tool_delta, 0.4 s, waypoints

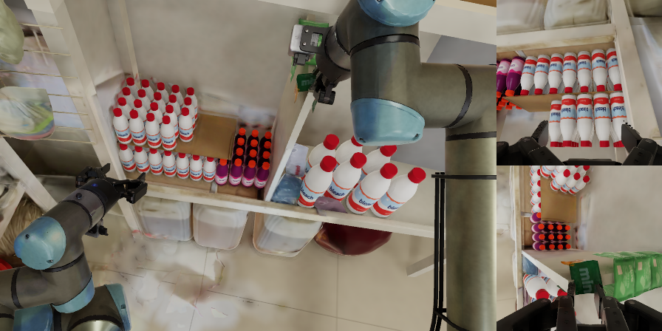R 200 438 487, 5 86 50, 10 -50 86, 26. L -209 740 421, 20 54 82, -97 0 24, 87. Camera 1469, 11 84 53, 99 -13 0

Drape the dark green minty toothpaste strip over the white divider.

R500490473501500500499 L500500500500500500501
